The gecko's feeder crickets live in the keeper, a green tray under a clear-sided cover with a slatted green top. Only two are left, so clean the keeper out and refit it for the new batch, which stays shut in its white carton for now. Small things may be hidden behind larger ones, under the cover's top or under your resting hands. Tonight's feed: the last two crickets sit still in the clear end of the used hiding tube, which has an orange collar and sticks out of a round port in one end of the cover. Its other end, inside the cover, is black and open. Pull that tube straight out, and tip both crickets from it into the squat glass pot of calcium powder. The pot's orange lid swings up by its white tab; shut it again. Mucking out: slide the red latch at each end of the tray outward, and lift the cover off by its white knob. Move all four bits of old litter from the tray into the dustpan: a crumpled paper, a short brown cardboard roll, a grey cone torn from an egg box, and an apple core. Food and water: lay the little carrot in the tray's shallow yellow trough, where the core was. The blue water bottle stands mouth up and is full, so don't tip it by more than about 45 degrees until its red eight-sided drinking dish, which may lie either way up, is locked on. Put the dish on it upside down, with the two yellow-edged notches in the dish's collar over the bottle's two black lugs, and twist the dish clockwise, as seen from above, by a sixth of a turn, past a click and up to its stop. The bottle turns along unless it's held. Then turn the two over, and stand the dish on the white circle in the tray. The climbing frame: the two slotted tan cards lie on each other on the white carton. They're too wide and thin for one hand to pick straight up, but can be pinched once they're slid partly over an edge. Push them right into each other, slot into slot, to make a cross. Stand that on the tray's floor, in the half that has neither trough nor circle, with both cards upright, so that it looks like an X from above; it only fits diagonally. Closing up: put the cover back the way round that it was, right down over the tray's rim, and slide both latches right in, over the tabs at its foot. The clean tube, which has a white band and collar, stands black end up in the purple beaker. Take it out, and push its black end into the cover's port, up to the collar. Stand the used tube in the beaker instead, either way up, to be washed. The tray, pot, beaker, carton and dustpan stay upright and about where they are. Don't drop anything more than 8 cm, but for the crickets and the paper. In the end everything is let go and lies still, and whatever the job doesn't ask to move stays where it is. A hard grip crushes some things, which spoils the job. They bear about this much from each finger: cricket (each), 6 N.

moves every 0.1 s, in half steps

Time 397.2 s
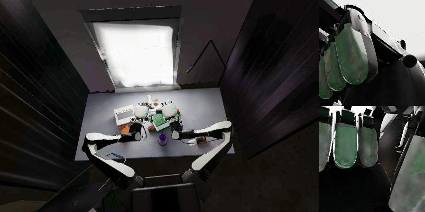C559 R507768398429562532513556418032 L481773398574553541493445584033

L502502498500500500470
L502502498498502500470
L502502498498502500470
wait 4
R498500500500500500528
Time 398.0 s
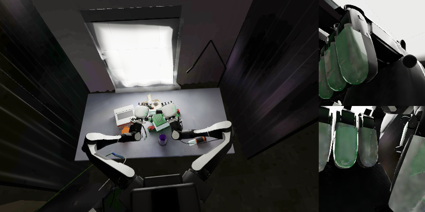C559 R507768398429562532512556418032 L482773398574553541493446584033

R498498500500500500528
R508494497498500500525
R521494492496500500515
R531494490496502498510
